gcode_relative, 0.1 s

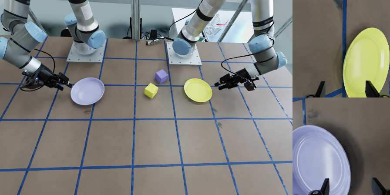R 379 -395 65, 0 43 -90, 0 -90 -43, 66. L 346 530 58, 0 -62 -78, 0 -78 62, 61. Camera 814 22 708, -50 6 -86, 2 100 6

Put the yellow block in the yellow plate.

T1 G91 G1 X-0.1 Y-2.1 Z4.6 A0.0 B0.1 C0.3 S87.6
T2 G91 G1 X0.1 Y3.1 Z4.1 A0.0 B0.0 C0.0 S87.1
